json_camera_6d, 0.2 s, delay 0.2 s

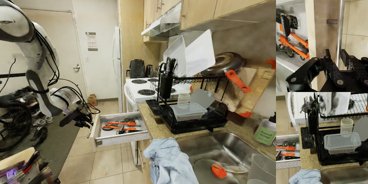R -347 249 766, 55 72 42, -81 59 5, 29. Camera 432, 1 -93 -35
{"arm": {"position": [-0.347, 0.249, 0.766], "rotation": [0.210, 0.363, -0.908, -0.808, 0.587, 0.047], "gripper": 0.029}}

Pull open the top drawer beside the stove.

{"arm": {"position": [-0.346, 0.255, 0.765], "rotation": [0.211, 0.348, -0.914, -0.808, 0.588, 0.038], "gripper": 0.040}}
